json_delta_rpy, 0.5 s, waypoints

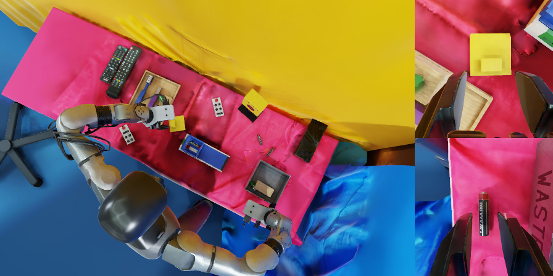R 206 -281 20, -7 33 -94, 98 19 -1, 22. L 260 171 66, 33 -36 -87, -71 -70 2, 44. Camera 184 -74 1131, 11 8 -99, 62 -78 0

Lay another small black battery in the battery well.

{"right": {"position": {"x": -1.7, "y": 0.6, "z": -6.9}, "rotation": {"roll": -0.1, "pitch": 0.3, "yaw": 0.5}}, "left": {"position": {"x": 0.1, "y": 0.0, "z": 0.0}}}
